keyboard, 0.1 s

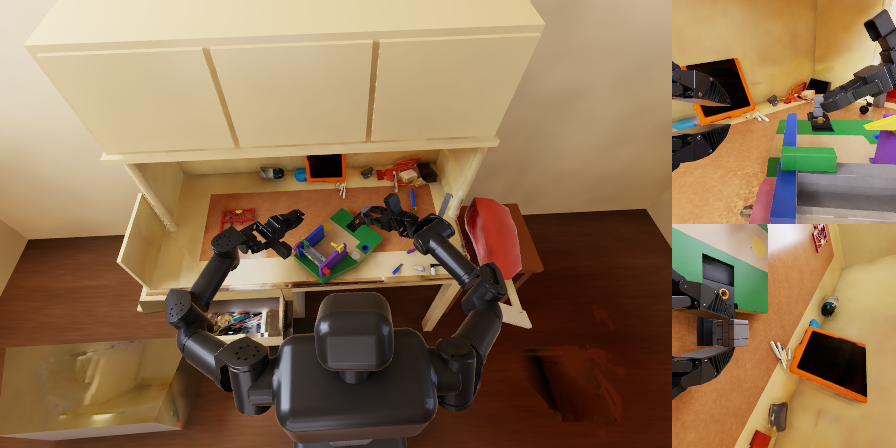R 117 1188 842, -63 49 60, 68 -1 73, 32. L -153 1134 792, 66 34 67, -24 94 -25, 21. Camera 1249, -1 83 55, 100 1 0

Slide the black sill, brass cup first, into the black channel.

R> a4 s4 x32
